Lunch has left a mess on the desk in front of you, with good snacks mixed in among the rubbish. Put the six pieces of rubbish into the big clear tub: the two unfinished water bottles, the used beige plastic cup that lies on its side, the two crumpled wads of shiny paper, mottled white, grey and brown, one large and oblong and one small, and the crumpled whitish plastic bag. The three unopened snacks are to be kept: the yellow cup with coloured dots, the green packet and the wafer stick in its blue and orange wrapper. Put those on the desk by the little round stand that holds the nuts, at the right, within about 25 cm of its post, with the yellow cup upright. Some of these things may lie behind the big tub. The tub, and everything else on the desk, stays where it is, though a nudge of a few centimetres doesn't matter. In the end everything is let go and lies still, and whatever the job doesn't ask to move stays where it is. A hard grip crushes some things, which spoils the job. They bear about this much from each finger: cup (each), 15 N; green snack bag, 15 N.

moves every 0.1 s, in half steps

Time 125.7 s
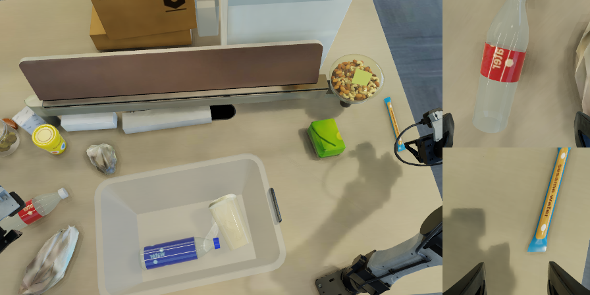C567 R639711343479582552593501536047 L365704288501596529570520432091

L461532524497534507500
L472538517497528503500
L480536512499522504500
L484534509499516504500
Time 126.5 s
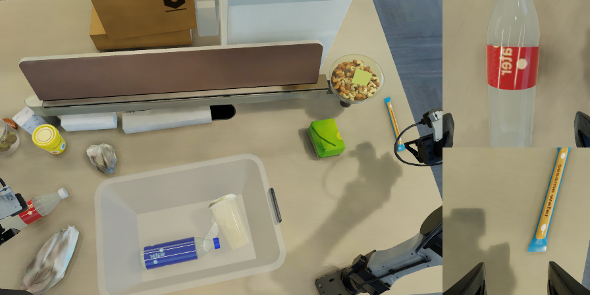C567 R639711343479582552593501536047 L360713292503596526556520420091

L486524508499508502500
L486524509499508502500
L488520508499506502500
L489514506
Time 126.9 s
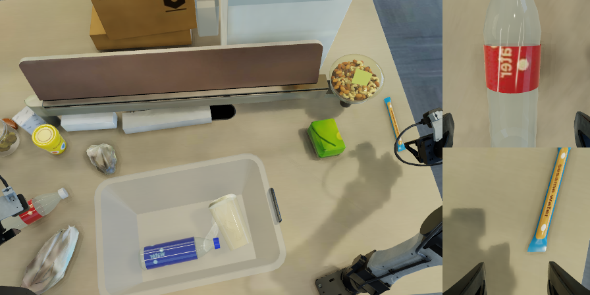C567 R639711343479582552593501536047 L360715292504597525554519418091

L492510505
L492508505
L492508505
L492508503
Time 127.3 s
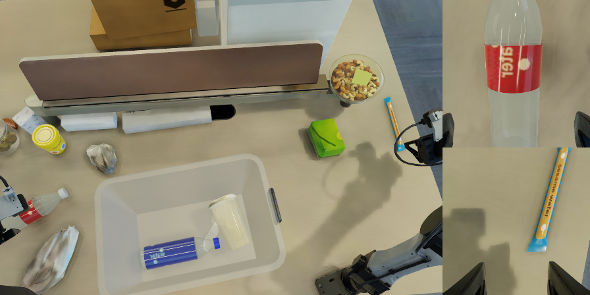C567 R639711343479582552593501536047 L359716293504597525553519418091

L494506504
L496504500
hold
hold
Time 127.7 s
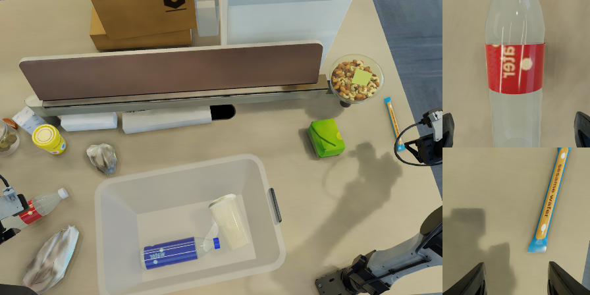C567 R639711343479582552593501536047 L359716293504597525553520417091

hold
L503514497
L508528497499500497500
L515540493496500494500
L514534497497500497500
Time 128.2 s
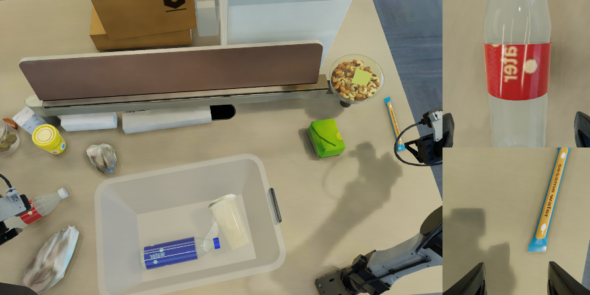C567 R639711343479583552593501536047 L358720294503596526552521417091

L513538505
L516544504
L518544503496500494500
L521544502494500493500
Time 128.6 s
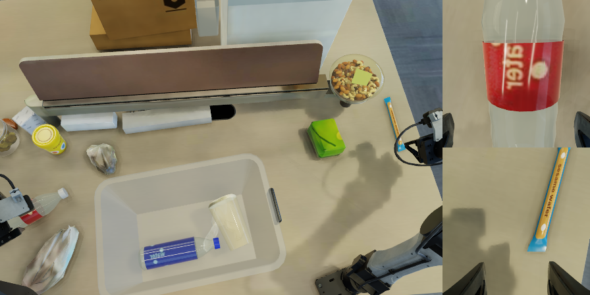C567 R639711343479583552593501536047 L357725295501596528552523418091

L522544504494500493500
L523544502494500493500
L525542501495498492500
L523538500495498492500
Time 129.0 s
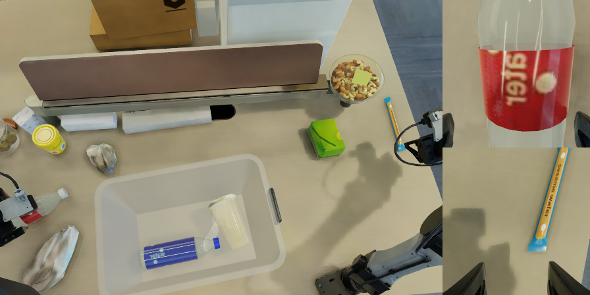C567 R639711343479583552593501536047 L357728296501596528551524418091

L523538500495498492500
L523538500494498493500
L524534499495498492500
L525528497495498492500
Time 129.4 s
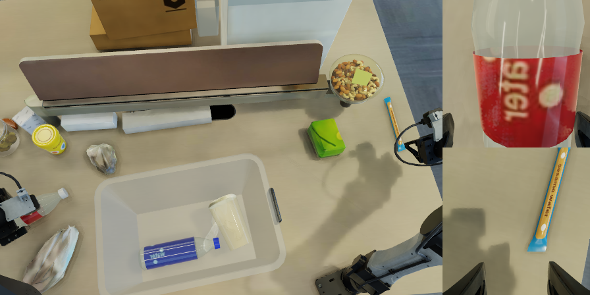C567 R639711343479583552593501536047 L357731297501596528552523418091

L523522496495498492500
L523520496494500493500
L523520496494500493500
L523520496494498493500
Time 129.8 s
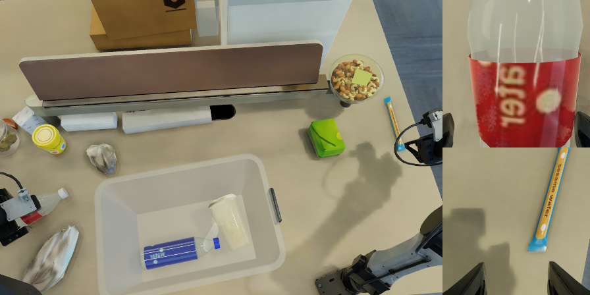C567 R639711343479583552593501536047 L357731297501596527552523418091

L520516497496498494500
L511510498
L503502497
hold
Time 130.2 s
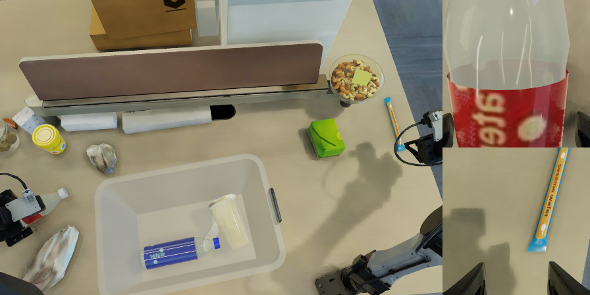C567 R639711343479583552593501536047 L360734296504597525553519417091

L500498500500500500460
L497496501500500500460
L497496501500500500460
L498496499500500500460
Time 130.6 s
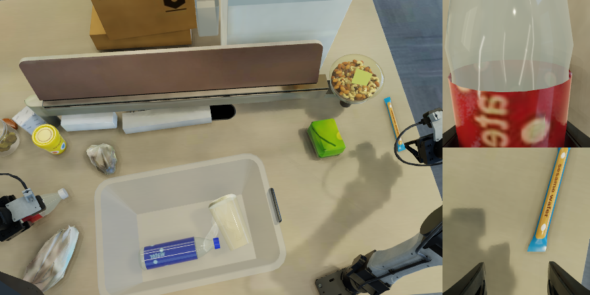C567 R639711343479583552593501536047 L360734297504597525553520418055

L497496501502500501460
L497496501500500500460
L500496500500500500460
L497496501502500501460
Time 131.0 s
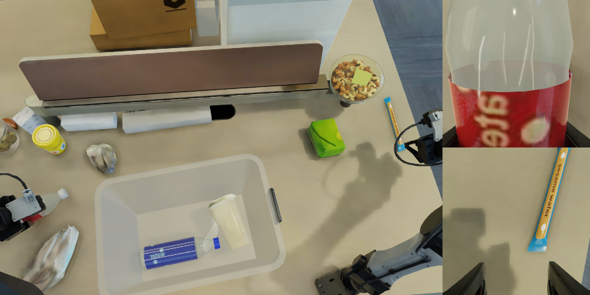C567 R639711343479583552593501536047 L360734297504597525553520418054

L497496501
L497496501
hold
L499496502
L499496504
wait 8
L495478507503500503490
L489456511505502504490
L491420514508502507490
L488388519511502511490
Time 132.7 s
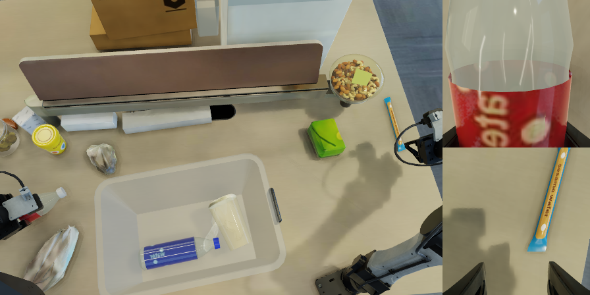C567 R639711343479583552593501536047 L360729297505597524553518417054

L509362516514502509490
L528350515514502508490
L556350515515504506490
L573334522521504508490
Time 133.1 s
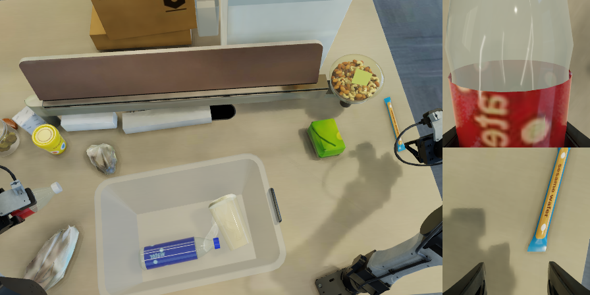C567 R639711343479583552593501536047 L364715297507597523553516416054

L553358523524504511490
L560348521528502511490
L573346515527502508490
L594342512527502508490
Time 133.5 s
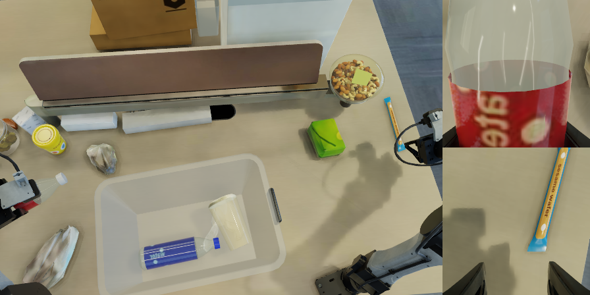C567 R639711343479583552593501536047 L374701299506596527551521416054

L576366514524504509490
L583366513527504508490
L595376504524504505490
L609372501521504506490
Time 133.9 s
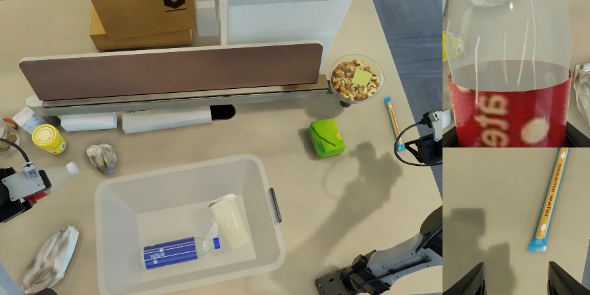C567 R639711343479583552593501536047 L387687302505594534547528416054

L613378496519506505490
L605390495519506505490
L584400494521502508490
L556420489517498506490
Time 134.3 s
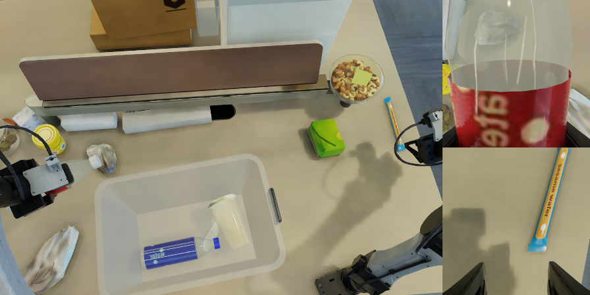C567 R639711343479583552593501536047 L403677304507593537543531415054

L560424484516500508490
L569426482514500508490
L583424480512502507490
L566436478510502506490
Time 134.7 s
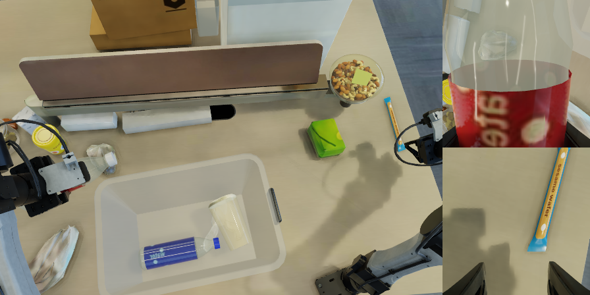C567 R639711343479583552593501536047 L415671303507592538540533414054

L564442479510502506490
L565440480514500509490
L576436474514502509490
L564442473512500507490
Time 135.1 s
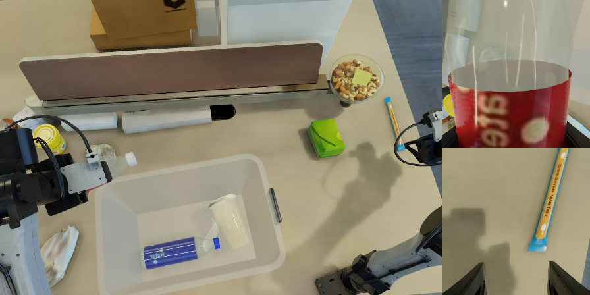C567 R639711343479583552593501536047 L426667303507591540535535413054

L560454472509500505490
L565468471506500507490
L573472470504500506490
L558468473507500505490
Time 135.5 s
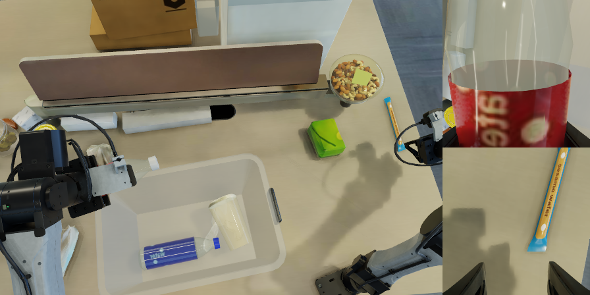C567 R639711343479583552593501536047 L439665302507592538531534412054

L556470472509500505490
L560478467506500507490
L570482467505502508490
L552478475509500505490
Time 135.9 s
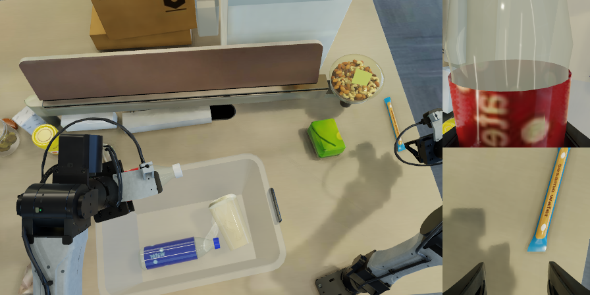C567 R639711343479583552593501536047 L451666299508593536527533409054

L546486475509500505490
L547496471509500505490
L560504467506502507490
L546494470507502505490
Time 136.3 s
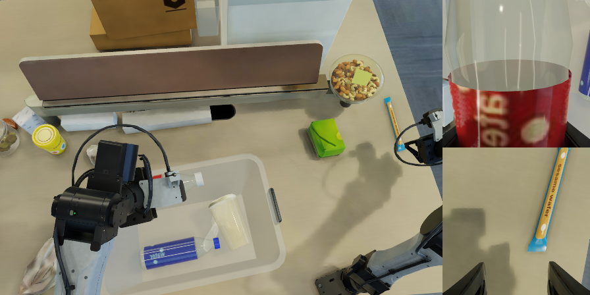C567 R639711343479583552593501536047 L462670296508594533522531408054

L532508474507502505490
L525524473505504504490
L526540467502506505490
L520524471503506503490
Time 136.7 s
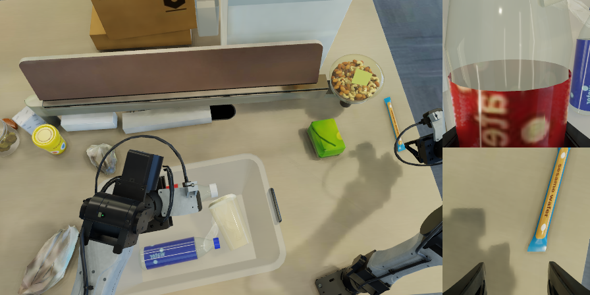C567 R639711343479583552593501536047 L468677294508595531518529406054

L503528480506506502490
L488536487509506499490
L482552485507510498490
L484534481504510500490
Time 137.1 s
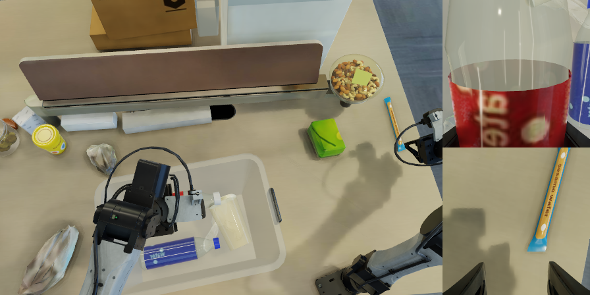C567 R639711343479583552593501536047 L469689293509595528514527405054

L480534486505508498490
L479538492508510497490
L474552490506510496490
L480536486505508498490
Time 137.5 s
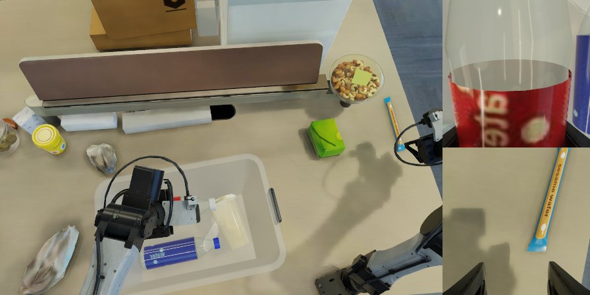C567 R639711343479583552593501536047 L466698293510596527512526404054

L485536488505508498490
L490540494510508497490
L486556492508508497490
L486540486505506498490
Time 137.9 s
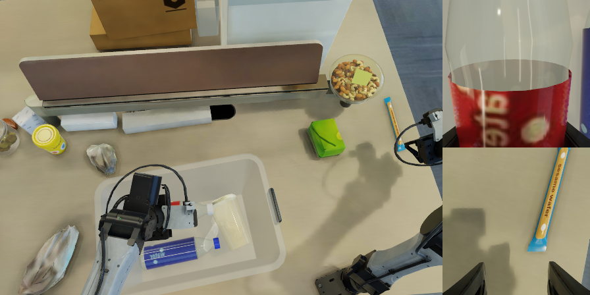C567 R639711343479583552593501536047 L464710293512596527510526404054

L492540488505504498490
L497548497508504497490
L498558495505504498490
L495552490
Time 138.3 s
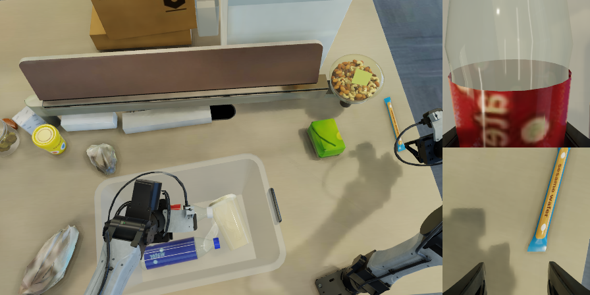C567 R639711343479583552593501536047 L464719293513595529509528404054

L497550492
L496546494503502499490
L496542494
L497536492
